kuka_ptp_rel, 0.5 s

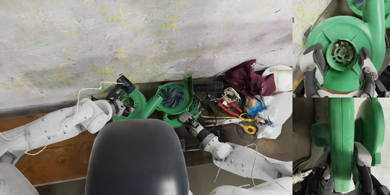R joints -38 -18 -12 -102 -123 37 10, 399 -212 119, 77 60 -19, 16 9 98, 32. L joints 7 -44 -8 -119 13 25 -51, 429 32 273, 45 -46 -76, -73 -68 -2, 63. Camera 56 -31 1208, 39 -2 -92, -6 -100 -1

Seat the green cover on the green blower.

R: PTP_REL {A1 4.05, A2 5.36, A3 1.76, A4 -15.94, A5 3.91, A6 -19.98, A7 12.74}
R: GRIP(0.5)
L: PTP_REL {A1 3.37, A2 8.89, A3 -4.22, A4 -4.07, A5 2.70, A6 4.41, A7 -1.37}
L: GRIP(22.3)
